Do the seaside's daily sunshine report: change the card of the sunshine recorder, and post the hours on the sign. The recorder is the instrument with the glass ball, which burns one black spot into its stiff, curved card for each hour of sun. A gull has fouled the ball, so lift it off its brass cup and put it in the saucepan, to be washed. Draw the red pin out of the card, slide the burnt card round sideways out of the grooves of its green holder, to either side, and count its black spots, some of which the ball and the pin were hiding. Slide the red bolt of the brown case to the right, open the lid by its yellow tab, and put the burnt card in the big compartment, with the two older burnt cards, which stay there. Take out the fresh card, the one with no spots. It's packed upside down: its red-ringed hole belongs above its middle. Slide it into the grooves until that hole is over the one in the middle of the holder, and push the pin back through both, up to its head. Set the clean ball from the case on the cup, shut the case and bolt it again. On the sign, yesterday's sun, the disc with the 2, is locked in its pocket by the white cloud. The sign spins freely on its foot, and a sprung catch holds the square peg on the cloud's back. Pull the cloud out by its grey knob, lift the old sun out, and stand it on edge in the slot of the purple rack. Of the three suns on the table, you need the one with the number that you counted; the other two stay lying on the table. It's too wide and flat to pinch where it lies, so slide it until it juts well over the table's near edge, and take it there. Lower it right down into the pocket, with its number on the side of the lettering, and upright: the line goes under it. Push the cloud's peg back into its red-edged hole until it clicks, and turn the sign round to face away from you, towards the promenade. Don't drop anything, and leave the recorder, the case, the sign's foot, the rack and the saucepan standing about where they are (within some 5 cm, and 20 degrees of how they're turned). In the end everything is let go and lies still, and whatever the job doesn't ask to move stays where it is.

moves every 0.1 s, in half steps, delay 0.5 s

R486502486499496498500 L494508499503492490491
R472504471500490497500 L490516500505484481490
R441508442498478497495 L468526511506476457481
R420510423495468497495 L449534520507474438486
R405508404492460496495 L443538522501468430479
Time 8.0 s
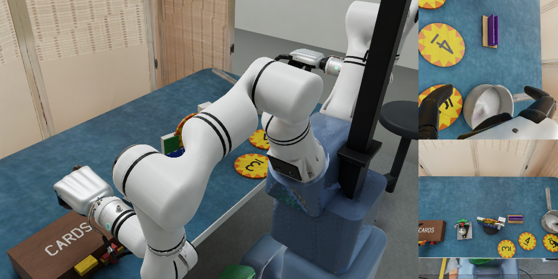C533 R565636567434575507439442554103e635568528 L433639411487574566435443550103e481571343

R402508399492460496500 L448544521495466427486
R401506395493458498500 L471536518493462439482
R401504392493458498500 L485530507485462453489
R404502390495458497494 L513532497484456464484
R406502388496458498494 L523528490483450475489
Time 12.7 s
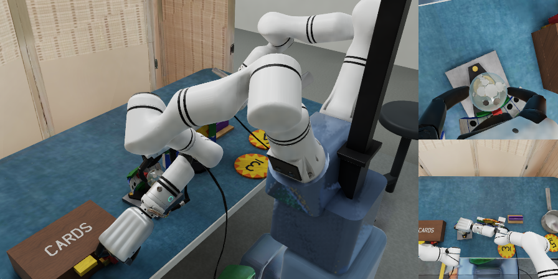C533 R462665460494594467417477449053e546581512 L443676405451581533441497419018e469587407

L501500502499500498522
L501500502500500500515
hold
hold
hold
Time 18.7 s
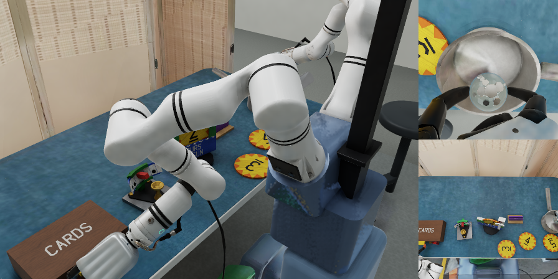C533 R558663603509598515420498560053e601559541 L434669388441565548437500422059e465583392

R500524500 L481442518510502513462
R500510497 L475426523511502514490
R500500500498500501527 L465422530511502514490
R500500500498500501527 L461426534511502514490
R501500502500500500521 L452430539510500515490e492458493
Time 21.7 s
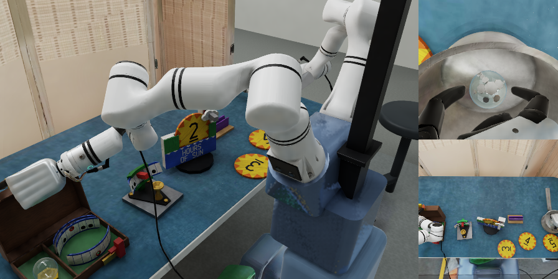C533 R558678604508599515420498559067e600575540 L386641427427534560437500423057e463570403

hold
hold
hold
L516494488
L531486475
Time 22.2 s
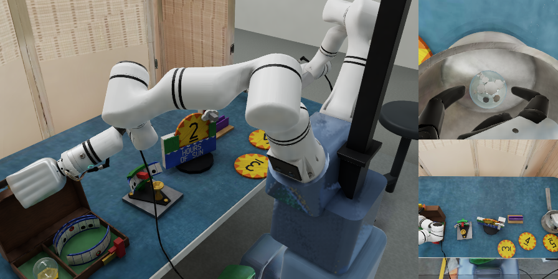C533 R558678604508599515420498559067e600575540 L386641428427533560437500423059e463570403

L538484464494506499496
L537484463488512502500
L537482463470534504490
L540478463454552506491
L543492464444562506487
L542504469440566505492
L549528471439568500489
L553542470439568500492e502480460
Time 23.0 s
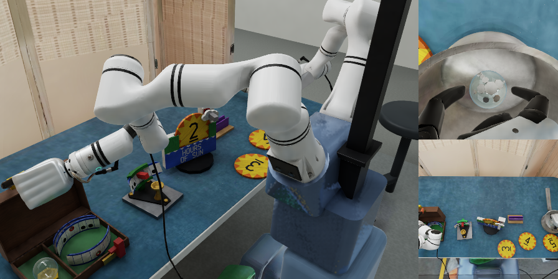C533 R558678604508599515420498559067e600575540 L393637423432535564430495428058e462565398

L562564466438570496490e503490465
L564572462441568493495
L569588455441568491500
L574600451443568489500
L568602454453558489500
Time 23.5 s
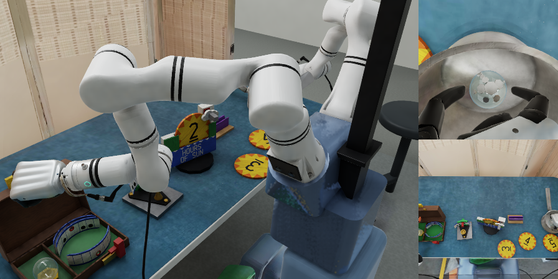C533 R558678604508599515420498559067e600575540 L404638417469568567406469488035e461557389

L560598463461550490500
L538576477474532493500
L523556490485518494500
L509528495495506497500
L506512495e500504490
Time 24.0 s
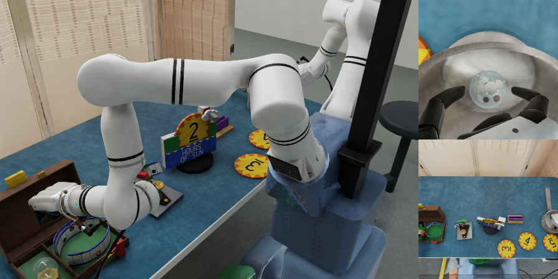C533 R558678604508599515420498559067e600575540 L421658409506595532419486557026e461558386

L503502495
L502500496
L502502496
L502502496
L502502496
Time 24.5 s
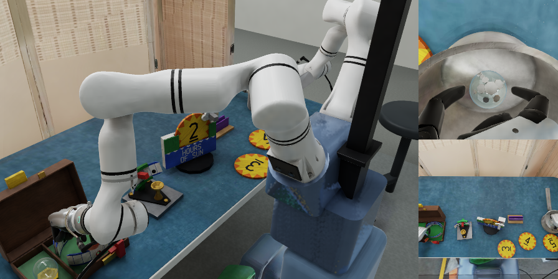C533 R558678604508599515420498559067e600575540 L428672406516598514433500574026e461565388

hold
hold
hold
hold
L502516503
L504530505
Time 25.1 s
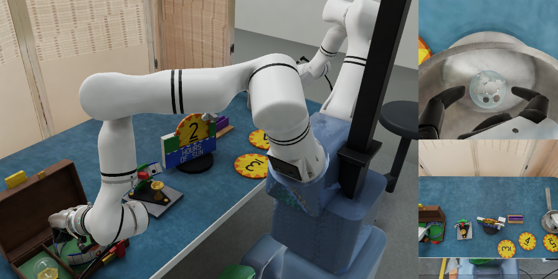C533 R558678604508599515420498559067e600575540 L428672405516598514432500574026e461565386

L508538507
L508538507
L507522505
L502508503
L497500500501498502476
L498500501501498502476
hold
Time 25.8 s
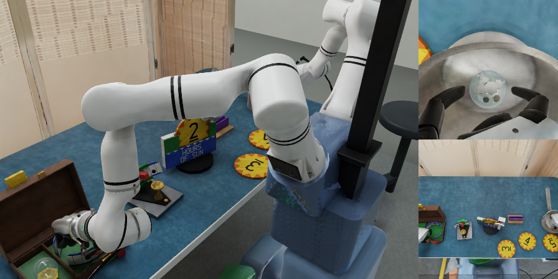C533 R558678604508599515420498559067e600575540 L429678406516598514432501574026e462569386

hold
hold
hold
hold
hold
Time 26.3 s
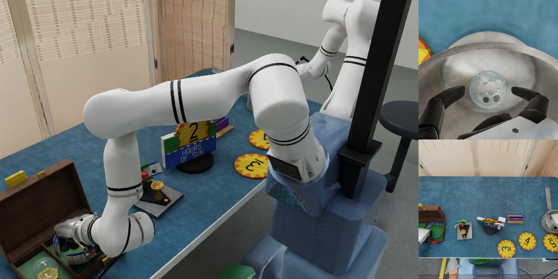C533 R558678604508599515420498559067e600574540 L429680406515598514432500573002e462571386

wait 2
R500480500 L500480500
R500462500 L502460499
R498436504 L498446501502498499500
R498424504 L498442501503498495500
R497428500497502502500 L514442524515492480500
R496440495492506503500 L529444543526486469500
R483444465479514509489 L551444574536484456500
R467440439467522516489 L563444595542482446500
R449442410458526521488 L571444605542484444500
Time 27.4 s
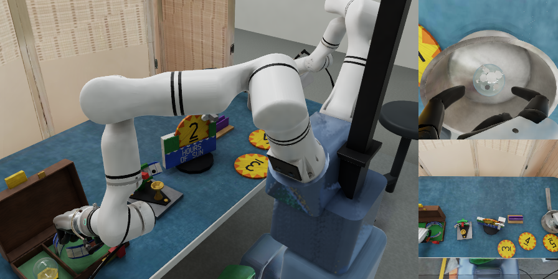C533 R558670603508599514419498559067e601566541 L430672407517597516431500572002e461565387

R442446395455528523492 L572446603541486442500
R435454386453524522492 L577446603538488442500
R435456386455522521495 L577446603535490441500e500494500
R432458386455522521493 L577442603533490438500e501498504
R432460386455522521495 L574440599531490437500
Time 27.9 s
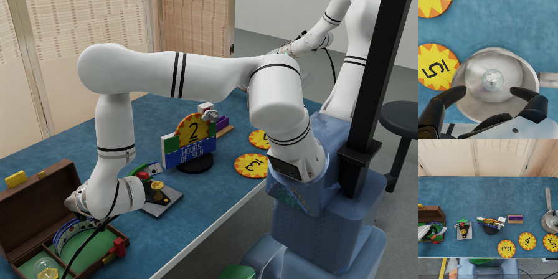C533 R554656594500600496427503569061e601548540 L442658424546575548422508562002e462553387

R432462386455520521493 L575438601526490436500
R430462384454518519500 L578436604523490438500
R430464384455516518494 L572440596516494449500
R429464385455514518495 L567446587512494457500
R429464382453514517500 L548462564506496475500
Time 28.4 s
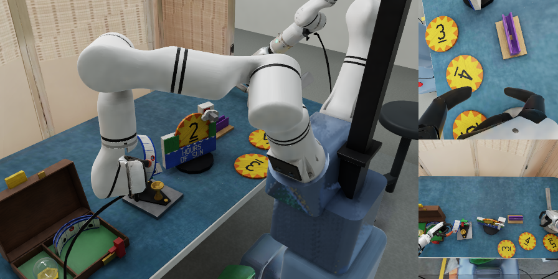C533 R537645566476588459442521579045e597532534 L462643451566520573425532558002e462550389

R428464384451514516500 L535476544503498488500
R429466382450514514500 L513490520
R429468382450514514500 L506496508
R428466384452512513500
R428466384450512511500
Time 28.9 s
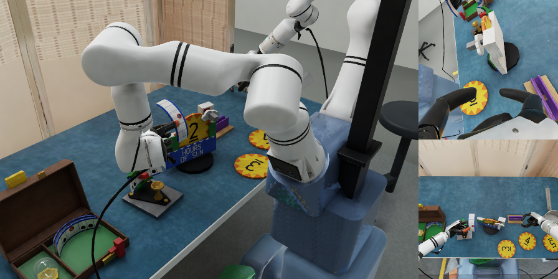C533 R519636537454559434450544575032e593527531 L479628475559478578441554560002e463550396

R431470394453510509500
R437478402459508507500
R454488432474506506500
R468496454485504504500
R483500482493504501500
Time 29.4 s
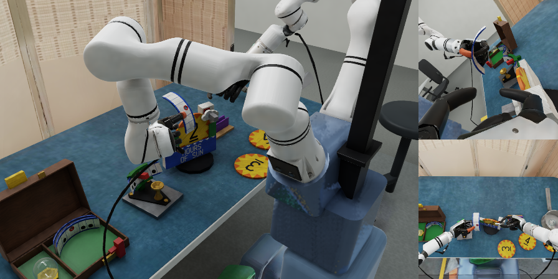C533 R500627509438520424452567557032e588532533 L482626479557475578442556560002e464549399

R495500494
hold
hold
hold
R489498493498500497500
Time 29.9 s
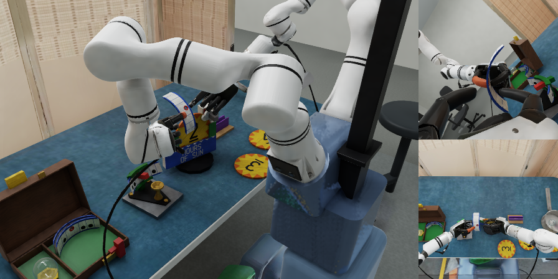C533 R488623491433497426451577541032e581540535 L482626479557476578442556560002e464549399

R479496486495500494500
R473492478494498492500
R471494480493498491500
R471494480494498492500
R475496482495500494500
R487498487
R498500497
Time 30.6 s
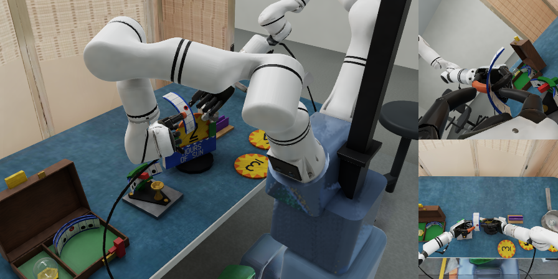C533 R485622488433497426454580539032e576538533 L482626479557476578442556560002e464549399

R501502502500500500471
R501502502500500500471
R500500500500500500495
hold
hold
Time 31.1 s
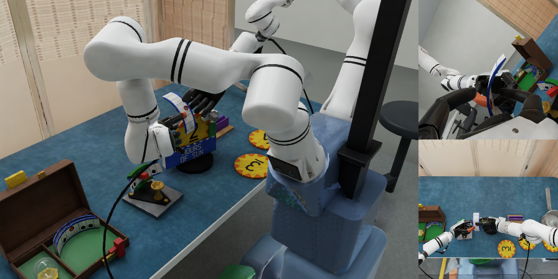C533 R480621484433497426457584535032e567532526 L482626479557476578442556560002e464549399

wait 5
L500500500500500500528
L500500500500500500528
L490504485500500500518
L479510471500500500505
L466516458498500504500
L465516453499502506500
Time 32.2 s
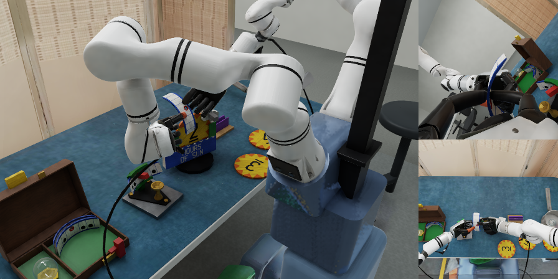C533 R480621484433497426458584535002e568533526 L482626479557476578442556560004e463549399

L460520450500514523505
L458524447501524540505
R502508493507490505500 L453526448502534557507
R507516487515480509500 L455528447502540567506
R516526469527460517500 L453530451503542572506
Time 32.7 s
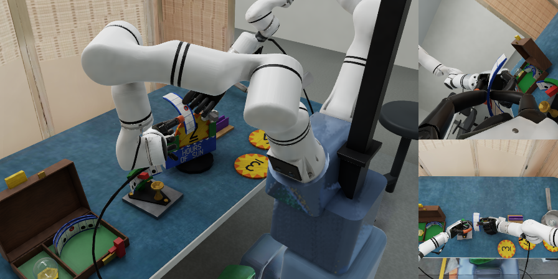C533 R480621484433497426458584535002e568533526 L478627473558476578442555560022e463550396

R523532451536442523500 L455530454503542572505
R531538439540432524500 L452530456502542573505
R539538430540426524500 L451530457501542571505
R545540431540424527500 L444530455501542571500
R546542433538424528500 L441530455501542571500
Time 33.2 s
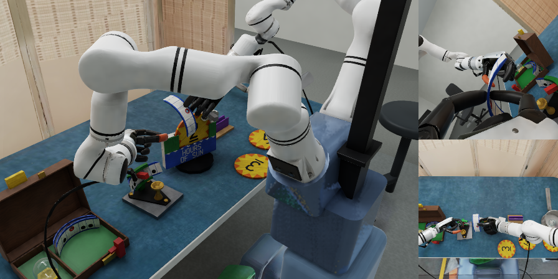C533 R481623482442501418450578536002e567536528 L467633461581508558443527578027e462552391

R544544439537424530500 L440528453500534561500
R541546442536424533500 L444526455500530551500
R536548449536426535500 L457522462499520534500
R534550450534426537500 L470516472498510517500
R525554454535426541500 L488510484498504507500
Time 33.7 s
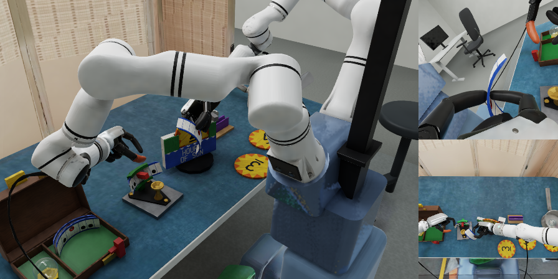C533 R491633468498528404416551517002e564545530 L454641450574562526471494596030e462554389

R519558457536428543500 L497506492
R506564462537436547500
R495570468538440551500
R479578481540450550500
R467582491541456549500
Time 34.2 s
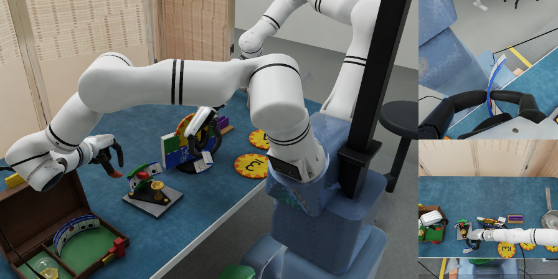C533 R500646456540565436409524467002e558554528 L443645442553584513494488599031e461558387

R469576499534468539500
R484568500527476527500
R494556499514488514500
R500548497504496505500
R502536499
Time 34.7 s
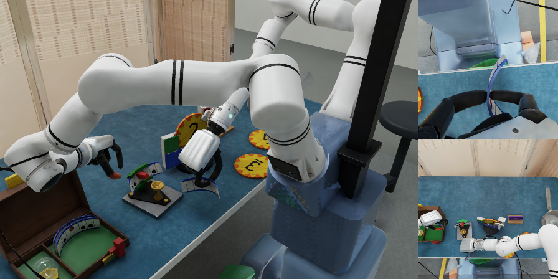C533 R498664449525596486431508428002e549564520 L442646441552584513494489599031e461558387

R503528498
R500514497
R500504497
R499498498500500500526
R500500497500500500526
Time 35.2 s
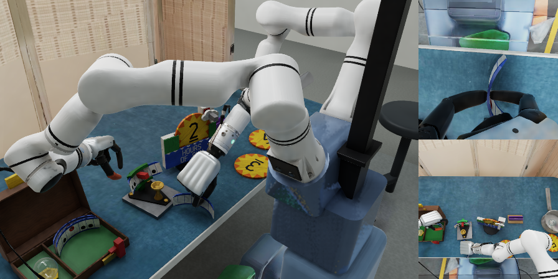C533 R495678450509600504440509421002e544573512 L443646441552584513494489599031e461558387

R500500497500500500517
hold
hold
hold
hold
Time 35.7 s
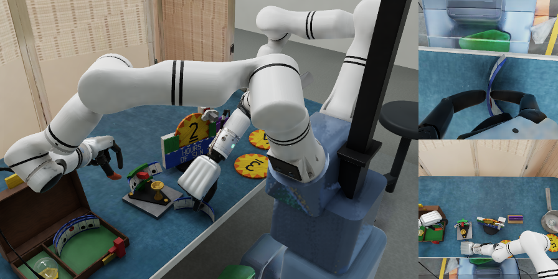C533 R495681450509599505440509421012e544576512 L443646441552584513494489599031e461558387

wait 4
R497480500 L504506505505504509500
R496458498 L507512509507508518500
R491438507500504500514 L518520519515516534500
R492430516500510497514 L521526527521524549500
R495414548500520490526 L533528532525526554500
R497398574500530484521 L539528536527526560500
R497394602502534483527 L546522538526524561500
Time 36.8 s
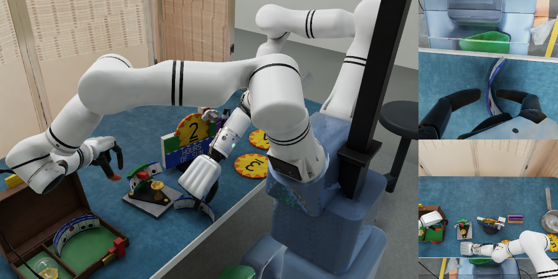C533 R495679449510599504440509420020e544572511 L443647441548587513497487599031e461559386

R500398610502534483519 L546520538526520561500
R504406620503534482524 L542520540521516562500
R504410620506532482517 L541522542518512565500
R506418626508530481524 L532526543513508558500
R505424632509530483518 L524532543510506554500
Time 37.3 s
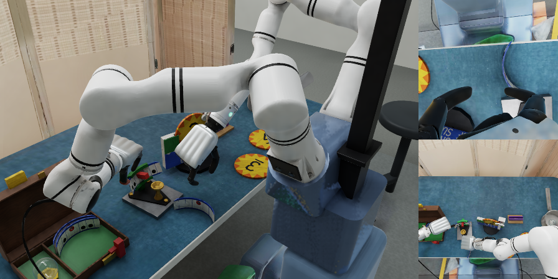C533 R495659459519598501429515431051e545550513 L448654448502597525531476592031e461564383

R506432636511530481516 L509528534506504536500
R507438637513528482510 L500526523502502516500
R507452640518526481507 L492512512502500509500
R509460639519526482500 L498504504
R507486615519520485500
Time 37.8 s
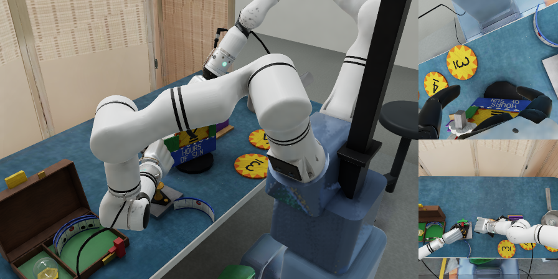C533 R497637489536593498417531454086e560529517 L456659458451576543556489582031e463575381

R508508591517516489500
R510534541509510493500
R509548511505504496500
R509552493
R511546491
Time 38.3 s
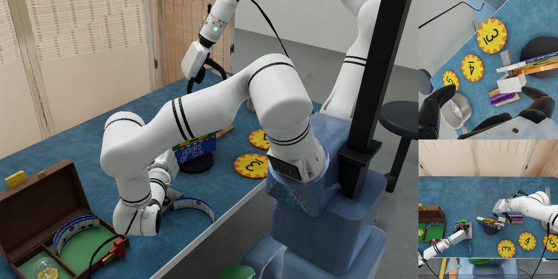C533 R499625522550587500415549479096e564525517 L457663462443568545558495581031e465583383

R505526496
R503508500
hold
hold
hold
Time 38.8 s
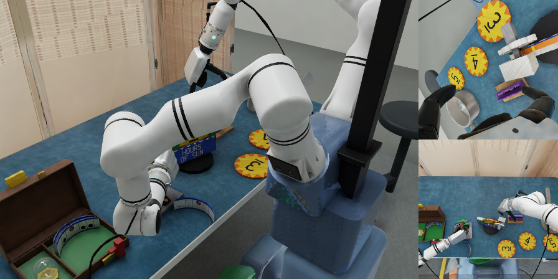C533 R501634529554584502417554487096e560528517 L457663462443568545558495581031e465583382

hold
hold
hold
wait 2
R505502493 L494506505
R513504487 L487514510
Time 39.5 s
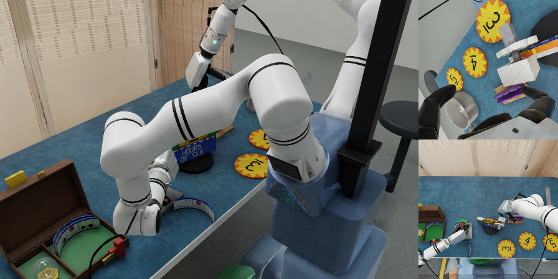C533 R502636529554584502417554487096e559529517 L457663462443568545558495581031e465583383

R519504485 L483518514
R520502487 L484518518
R520500489 L485516517
R521500491 L487516516
R518500493 L492508509
R515500496 L499502506
R505490509 L500500503500502500466
R497480522 L500500503500502500466
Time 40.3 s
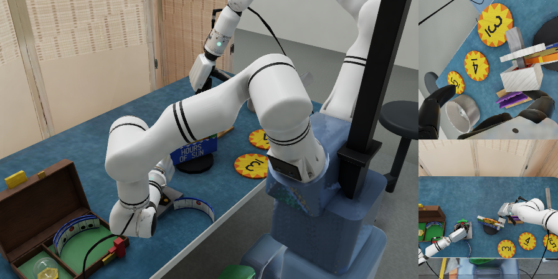C533 R505637526554584502417554487096e561526516 L453667465443569545558495581031e466586385

R492464522 L501498502500502500491
R494454512 L501498502500500500491
R495468504 L501498502500500500491
R497488500
R499498496
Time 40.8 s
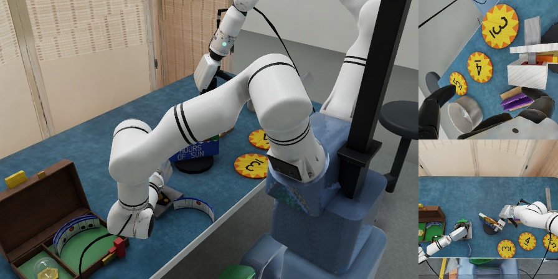C533 R509636526554584502417554487096e563524516 L452668466443569545558495581014e467589386

hold
hold
hold
L509496495
L517492489
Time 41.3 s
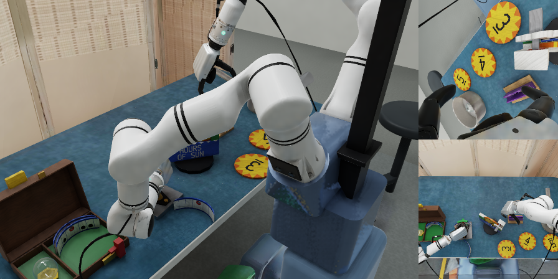C533 R508630529554584502417554488096e566523517 L452668466443569545558495581014e467588386

L525490483
L526488482
L526488482
L523490484
L510480487
L503468490
L500474474503500508491
L503488459510500515491
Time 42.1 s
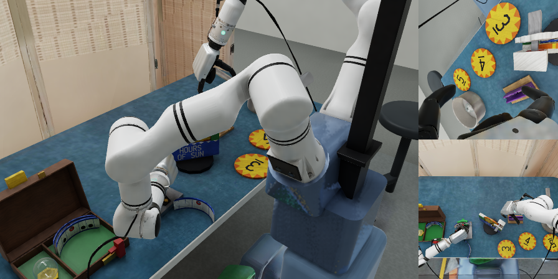C533 R508629529554584502417554487096e566523517 L457666463443568546558495581014e466586384

L512526422511494514491
L520550400513490513491
L523576387505478506491
L518582391499470498491
L513576420495472494491
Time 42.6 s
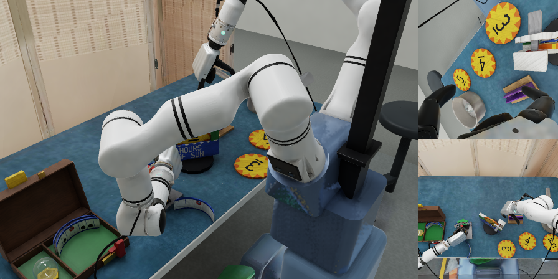C533 R508629529554584502417554487096e566523517 L459659460440564548559494580014e466583380

L509568447494478492491
L507550477496488495491
L503538490
L502532496
L501528494
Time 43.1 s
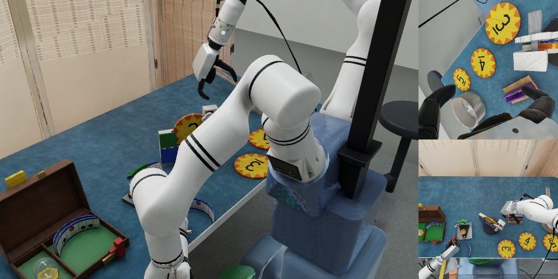C533 R508629529554584502417554487096e566523517 L462672437429557542547494588014e479600366

L502518496
L502508496
L502504496499500498523
L502504496499500498523
L502504496499500498514
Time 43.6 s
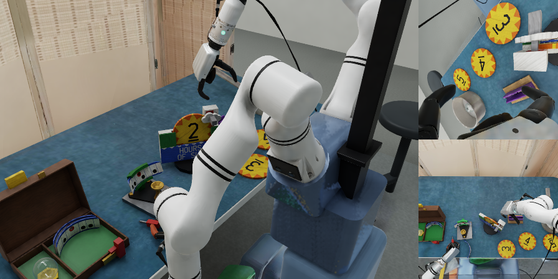C533 R508629529554584502417554487096e566523517 L463683432428559535540495591014e487609366

L502504496500500500505
hold
hold
hold
hold
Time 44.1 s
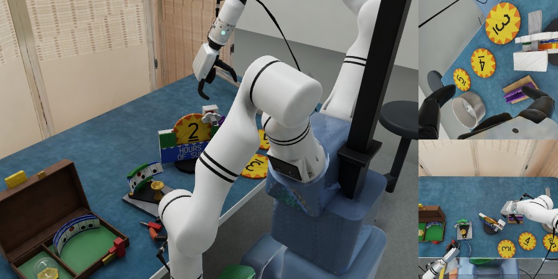C533 R508629529554584502417554487096e566523517 L463684432428560535541495591025e489610366

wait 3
L506486498
L513472494
L517458492500498497500
L518452493
L509442521499490493500
L499438547500482490500
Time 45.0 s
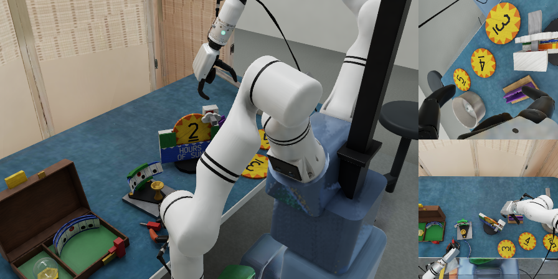C533 R508629529554584502417554487096e566523517 L464684432428559535540495591026e489610366

L486434582500474484496
L479438601498470481500
L482444612496468475500
L486456611492470471500
L493468603489472468500
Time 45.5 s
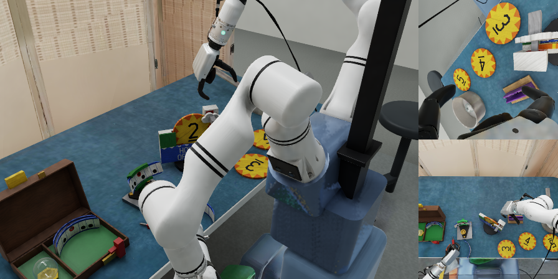C533 R508629529554584502417554487096e566523517 L467672433427561531535494593026e481601362

L498474597488472469500
L501482588484472467500
L505486583484474467500
L503498572478472466500e494480617
L501510563474472467500
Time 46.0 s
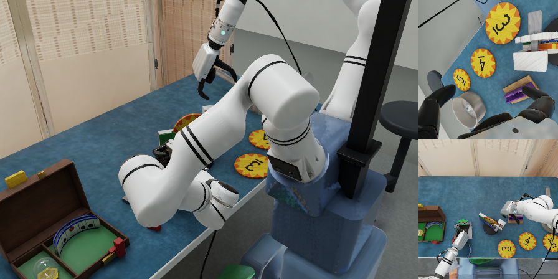C533 R508629529554584502417554487096e566523517 L461660457433574507507497600026e473595372

L498518540483480475500
L495522519490488485500
L495518504495494494500
L502504506
L505498506
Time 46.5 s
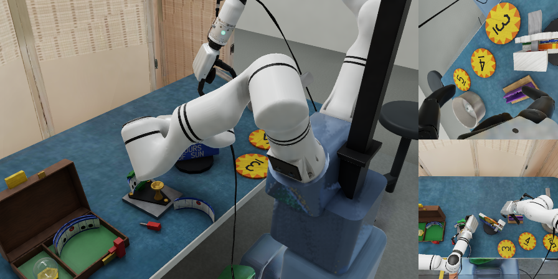C533 R508629529554584502417554487096e566523517 L460659475458588477483518597026e470594397

L502498503
hold
hold
L496512498
L491526492
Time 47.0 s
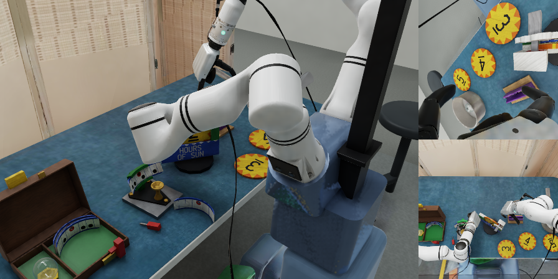C533 R508629529554584502417554487096e566523517 L459662479469589468477526594026e471592406

L487536487
L487536487
L494522492
L498510494
L500502500500502500475
L499502498499502498475
hold
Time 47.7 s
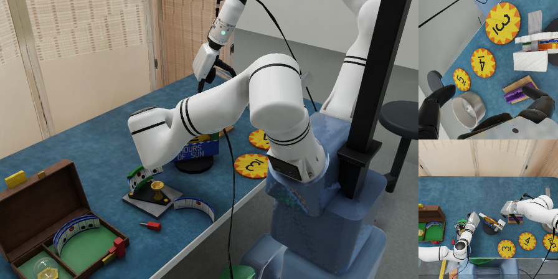C533 R508629529554584502417554487096e566523517 L457667478468589468478525594026e471593404

hold
hold
hold
L507498502503510500500
L512496503506520498500
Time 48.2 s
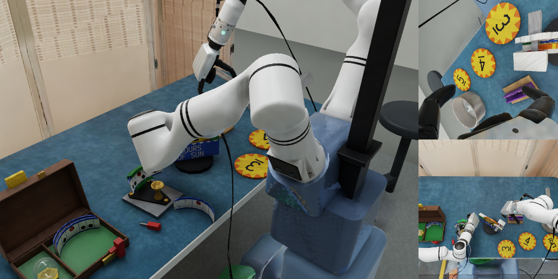C533 R508629529554584502417554487096e566523517 L457669477468589468479526594002e471594403

L519496505508528494500
L520496502508528494500
L521494504509530493500
L522494503509532493500
L523492500511532494500
L524492498509532495500
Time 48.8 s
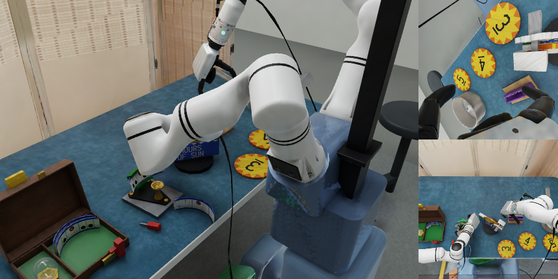C533 R508629529554584502417554487096e566523517 L458668478467591473488524596002e470593398

L523494497508530494500e492474458
L522494495509530493500
L521494494508532494500
L519494492508530494500
L517494492508526494500
